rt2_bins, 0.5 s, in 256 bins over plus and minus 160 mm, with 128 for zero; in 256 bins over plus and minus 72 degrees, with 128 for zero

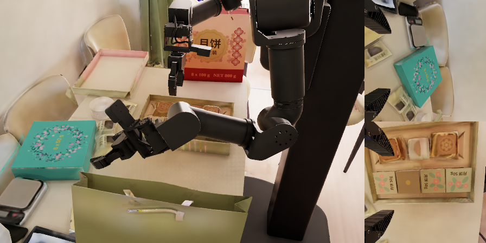R 326 -46 193, -1 23 -97, 2 97 23, 105. L 482 341 213, 78 -21 -58, -26 -97 0, 105. Camera 81 1059 966, 15 -76 -63, -98 -19 0

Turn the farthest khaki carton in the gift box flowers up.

0 126 127 128 126 127 130 0 128 128 128 128 128 128 0
